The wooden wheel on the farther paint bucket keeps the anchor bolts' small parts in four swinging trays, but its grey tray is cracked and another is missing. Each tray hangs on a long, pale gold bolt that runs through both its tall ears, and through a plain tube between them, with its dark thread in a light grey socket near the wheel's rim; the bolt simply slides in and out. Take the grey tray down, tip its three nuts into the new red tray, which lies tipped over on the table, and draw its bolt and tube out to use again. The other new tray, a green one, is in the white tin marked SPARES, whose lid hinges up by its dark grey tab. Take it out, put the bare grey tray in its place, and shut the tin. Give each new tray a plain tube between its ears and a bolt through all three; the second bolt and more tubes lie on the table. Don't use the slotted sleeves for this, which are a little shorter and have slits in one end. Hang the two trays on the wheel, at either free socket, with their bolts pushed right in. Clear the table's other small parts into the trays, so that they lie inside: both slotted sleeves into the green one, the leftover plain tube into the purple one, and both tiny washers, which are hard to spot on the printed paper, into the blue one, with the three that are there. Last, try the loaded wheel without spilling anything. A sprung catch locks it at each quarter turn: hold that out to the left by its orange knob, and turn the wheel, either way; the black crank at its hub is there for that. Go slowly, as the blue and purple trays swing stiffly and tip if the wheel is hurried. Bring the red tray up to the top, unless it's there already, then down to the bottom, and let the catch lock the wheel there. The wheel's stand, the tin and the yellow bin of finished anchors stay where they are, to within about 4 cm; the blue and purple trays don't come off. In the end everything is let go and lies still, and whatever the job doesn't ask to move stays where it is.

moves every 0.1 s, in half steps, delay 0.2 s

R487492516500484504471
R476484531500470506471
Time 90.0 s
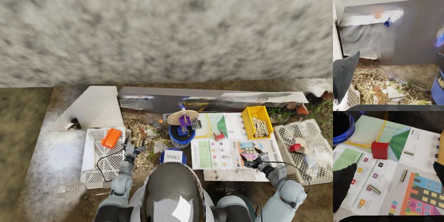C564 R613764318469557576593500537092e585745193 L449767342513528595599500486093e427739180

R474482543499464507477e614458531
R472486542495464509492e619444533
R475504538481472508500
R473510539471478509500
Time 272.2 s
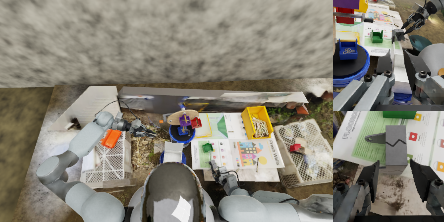C564 R573803299483576562596500527039e642675239 L480755337592533481488478403016e375702273

R500498504
R502500504
R502500504
R500498504
R500498504
R500498504
R499498503
R499498503
R500498504
R500498504500500500477
R499498503500500500477
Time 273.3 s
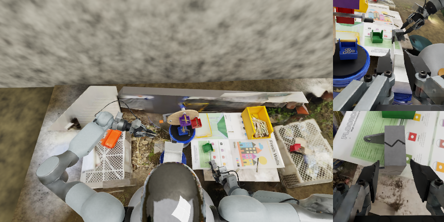C564 R574803299483576562596500527039e642675239 L480755337592533481488478403016e375702273

R500498504500500500482
R500498504500502500491
R500498504500502500491
R499498503500500500491
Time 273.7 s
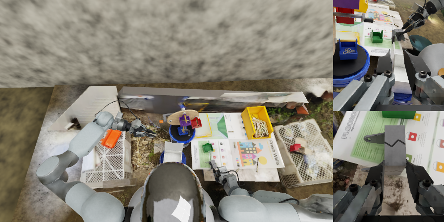C564 R574803299483577562596500527025e642675239 L480755337592533481488478403016e375702273

R497498503
R497498503
R497498503
R499498503
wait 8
R498468501
R497438503
R484436509503496501490
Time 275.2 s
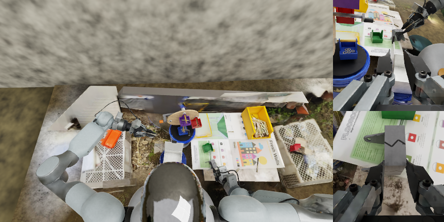C564 R574802299483577562596500527025e642674238 L480755337592533481488478403016e375702273

R473452509503490501490
R454462510501482502490
R441464515500476500490
R450472516503480501490
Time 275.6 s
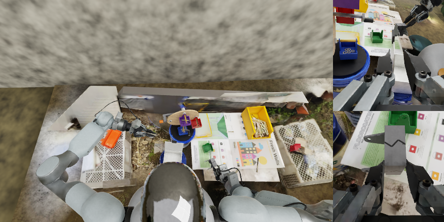C564 R569792300479577560594500533025e642667233 L480755337592533481488478403016e375702273

R450470516503480501490
R445470514500476500490
R439464520503476501490
R438468519503476501490
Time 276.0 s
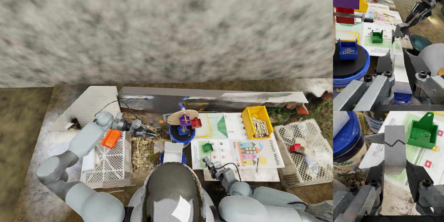C564 R560787302470577556589500546025e642666232 L480755337592533481488478403016e375702273

R431470517503472501490
R438472519503474501490
R437476519503474501490
R432480519503472501490
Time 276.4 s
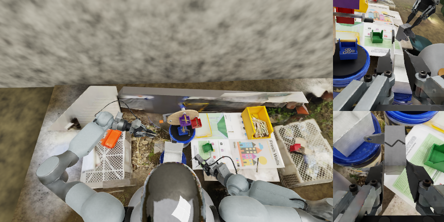C564 R546780306459577550577500563025e642670234 L480755337592533481488478403016e375702273

R438482519503476501490
R443488519502476499490
R435492520500472500490
R444492521503476501490
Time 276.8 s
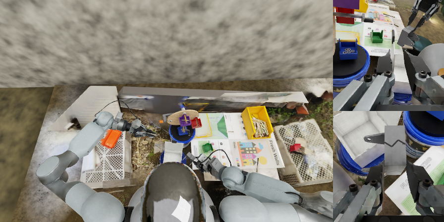C564 R534778308451577541565500576025e642677241 L480755337592533481488478403016e375702273

R446494522504478500490
R445500518502476499490
R444496521501476502490e485556547
R470498517502488499490e490536523
